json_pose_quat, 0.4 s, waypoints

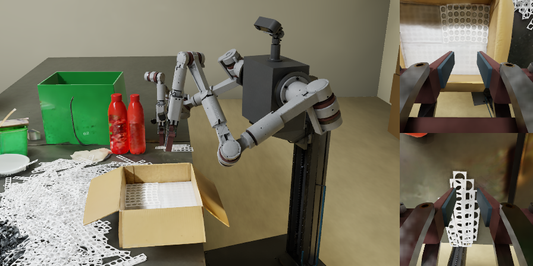R 405 -348 30, 4 10 -99, -36 -93 -11, 31. L 532 217 239, 17 -3 -98, -21 -98 0, 35. Camera 941 1678 839, -32 -88 -34, -94 34 0
{"right": {"position": [0.405, -0.348, 0.030], "rotation": [0.053, -0.981, 0.186, -0.010], "gripper": 0.031}, "left": {"position": [0.532, 0.217, 0.239], "rotation": [0.008, 0.990, -0.105, 0.089], "gripper": 0.035}}

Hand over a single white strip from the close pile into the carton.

{"right": {"position": [0.405, -0.348, 0.019], "rotation": [0.052, -0.981, 0.186, -0.009], "gripper": 0.016}, "left": {"rotation": [0.010, 0.990, -0.106, 0.089]}}
